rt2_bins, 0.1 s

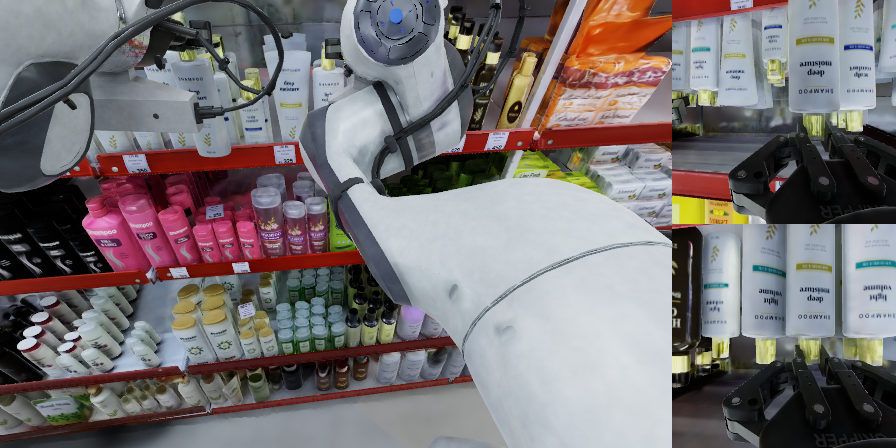R 571 -172 804, 93 -13 -34, 14 99 0, 21. L 496 96 851, 92 -18 -34, 19 98 0, 21. Camera -47 -44 982, 74 -9 -67, -12 -99 0

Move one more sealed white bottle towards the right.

0 129 129 136 128 127 128 255 128 128 128 128 128 128 254
